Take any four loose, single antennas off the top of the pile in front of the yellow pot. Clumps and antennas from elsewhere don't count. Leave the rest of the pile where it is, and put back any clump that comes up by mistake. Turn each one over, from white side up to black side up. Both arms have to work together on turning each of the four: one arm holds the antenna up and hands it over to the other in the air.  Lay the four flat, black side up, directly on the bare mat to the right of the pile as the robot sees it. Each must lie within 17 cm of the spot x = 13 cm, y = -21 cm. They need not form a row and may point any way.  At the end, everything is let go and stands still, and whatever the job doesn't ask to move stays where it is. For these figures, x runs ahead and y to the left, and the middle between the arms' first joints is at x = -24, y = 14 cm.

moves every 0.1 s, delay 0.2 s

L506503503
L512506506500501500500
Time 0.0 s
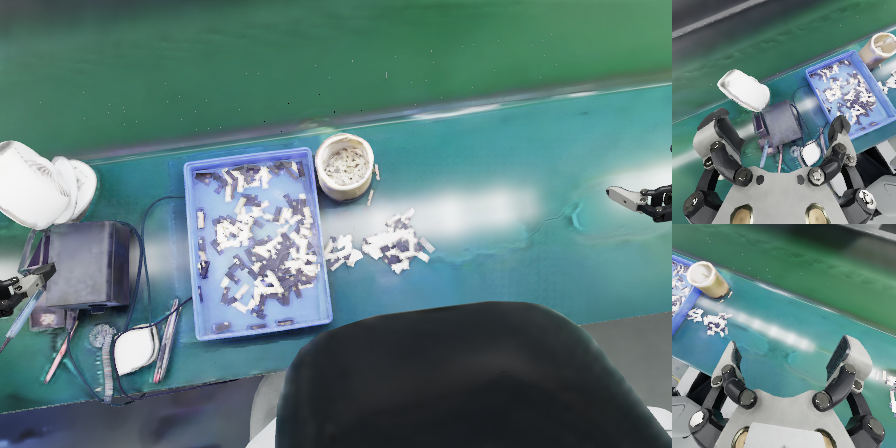C577 R606678313460560569586498552121e625678201 L387672281519557580597503474120e405678172

L529513512500504499500e499493489
L542519516500505499500e499493488
L556528515498506500500
L565528517499507500500
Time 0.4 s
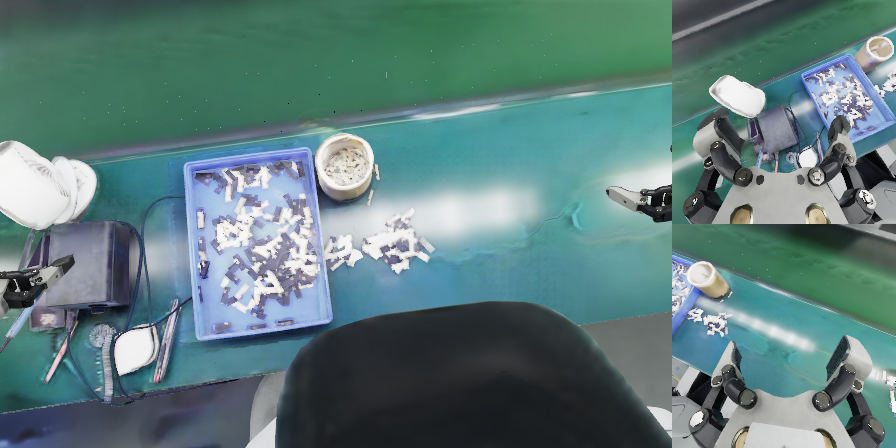C577 R606678313460560569586498552121e625678201 L397676286522556580596503471120e405678171

L570526515498508499500
L571523513497508499500
L572522509494508501500
L573521506491508503500
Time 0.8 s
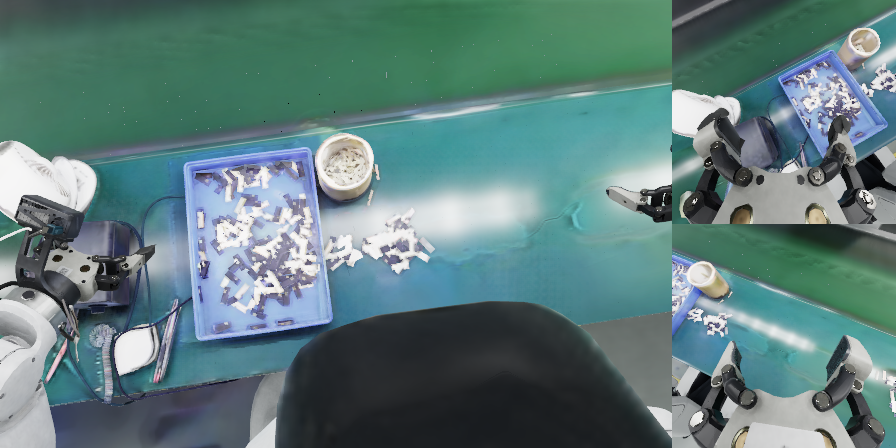C577 R606678313460560569586498552121e625678201 L423688292528559576593502463120e406680174

L573519502488509505494
L573518500487509506494e478494560
L573517498488508507480e486496569
L572518495487509508483
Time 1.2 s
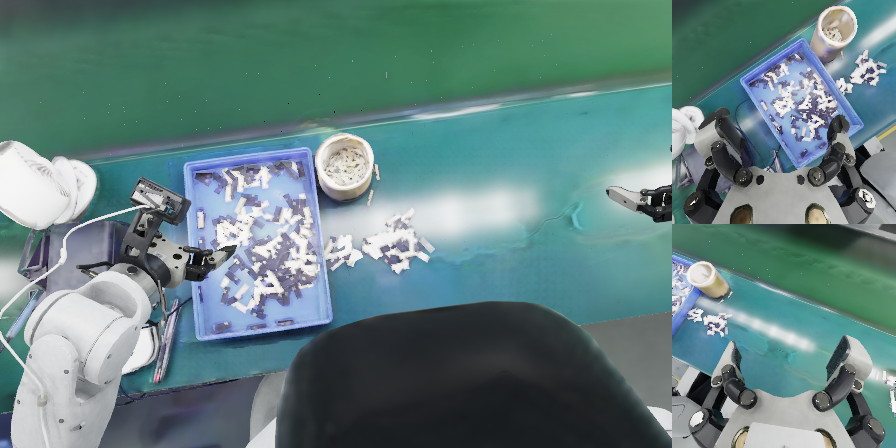C577 R606678313460560569586498552121e625678201 L451697293531573561589500455115e403681190

L573518494487509507474
L573517494488508506482e507479586
L569521491488507508474
L562525492489506511482
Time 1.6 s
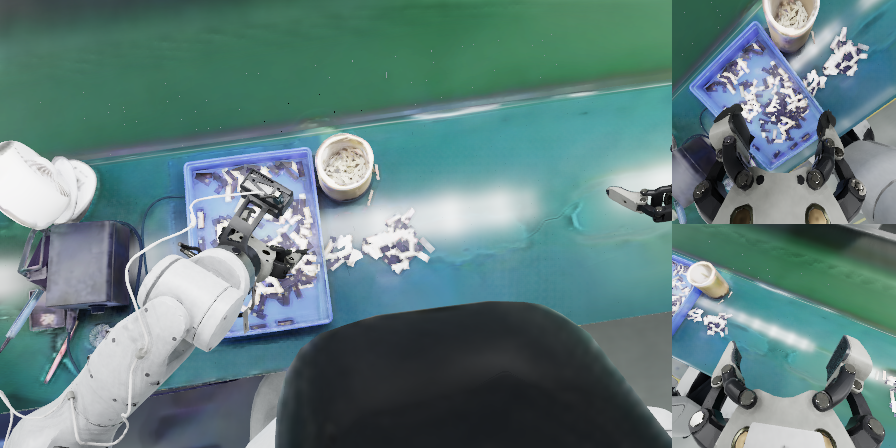C577 R606678313460560569586498552121e625678201 L481705289529586542585497447084e406679220

L562530490490505510474
L559533491490504509482
L553538490490503508474e555493538
L548540493492502507482e554499525
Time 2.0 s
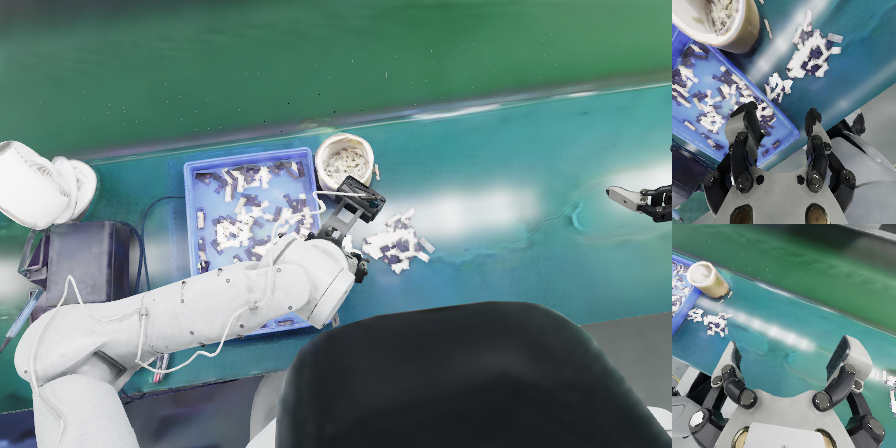C577 R606678313460560569586498552121e625678201 L506717284520595525582498443052e419669248

L536540496494501506475
L528538497495500504483
L519533497496500503491
L514528497497500502500e519500503
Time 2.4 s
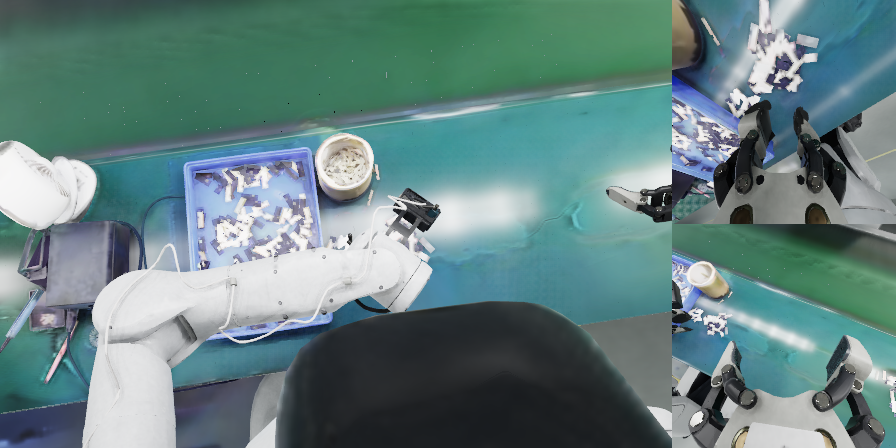C577 R606678313460560569586498552121e625678201 L522733283513598516581499441020e437669256

L509519499e510495505
L503511502
L501505501
L501502500
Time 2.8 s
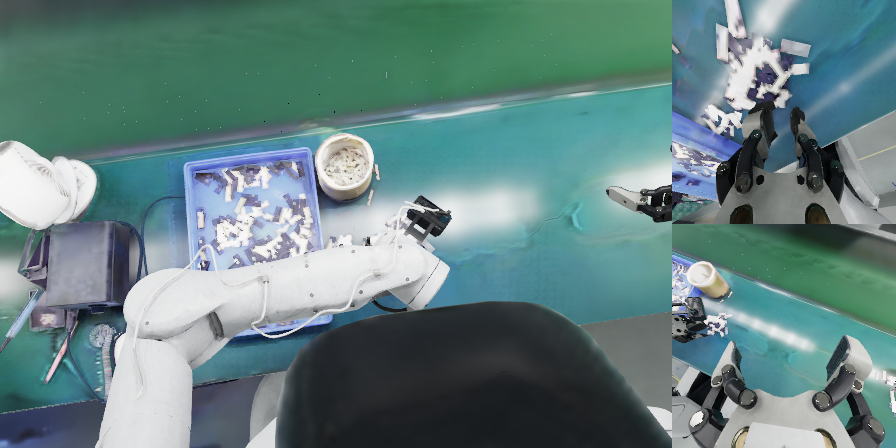C577 R606678313460560569586498552121e625678201 L526741282511598514581499441019e444671256

hold
hold
hold
L501504499
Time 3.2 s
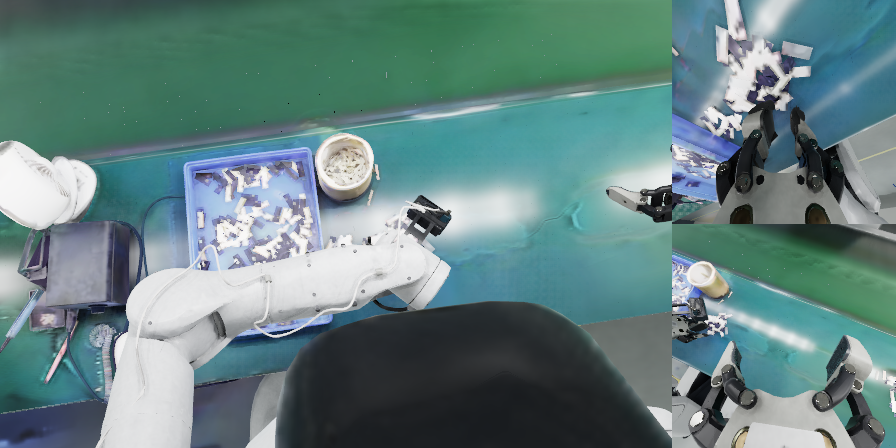C577 R606678313460560569586498552121e625678201 L526741282511598514581499442019e444671256

L501508499
L501510499
L501511500
L500508500e500497502
L499505499e499494504
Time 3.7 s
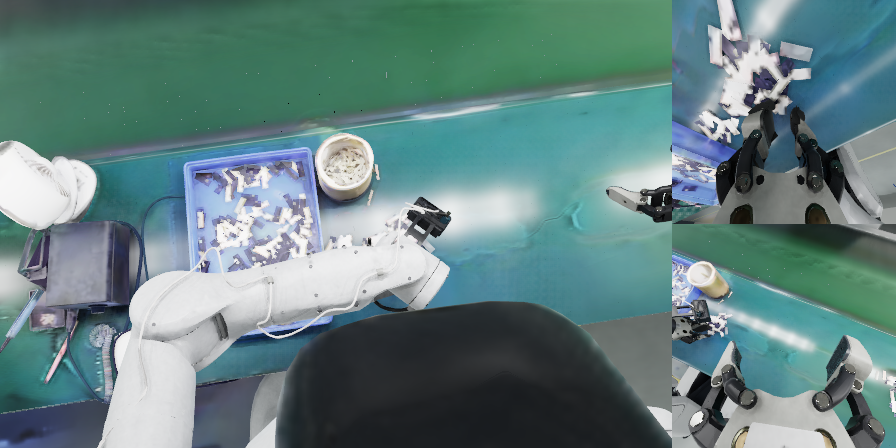C577 R606678313460560569586498552121e625678201 L527745282511598514581499441019e445671256

L498501502501501500487
L499501502501500500487
L499501500500500500493
hold
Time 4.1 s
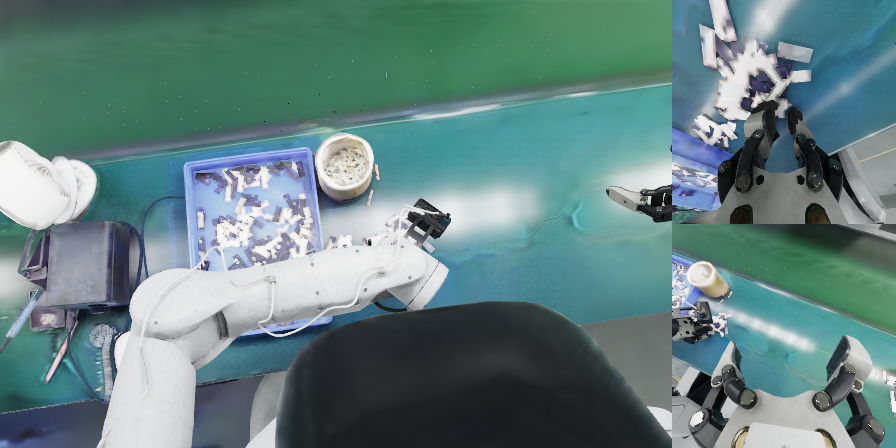C577 R606678313460560569586498552121e625678201 L527746282512598514581499441010e445671256

hold
hold
R494504499499499502481 L499497500500500500504
R488508498498498504481 L499493500
R476519495495495508469e505491492 L502484505504503499500
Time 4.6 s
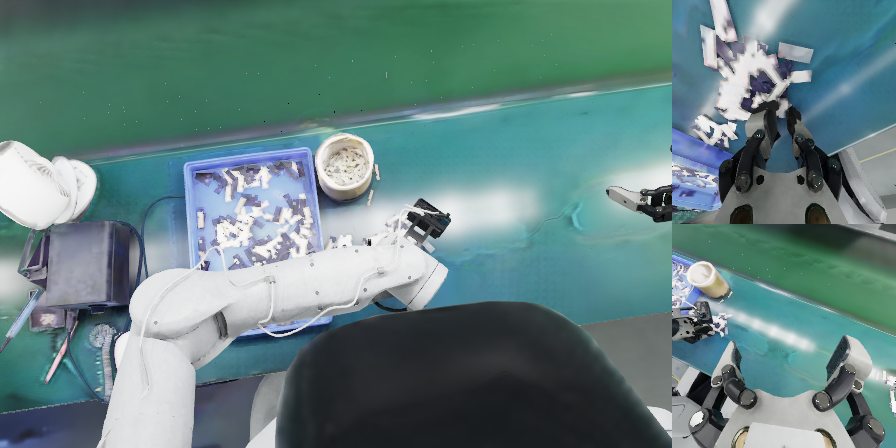C577 R605679313458560568585500552110e625677200 L527745282512598514581499441010e444670257

R466527492492493510479e507489492 L504477509508506498500
R462534489489492510469 L508475515514512496500
R459533490489491511479 L510477518518517494500
R459533490488491511470 L511481519521519493500
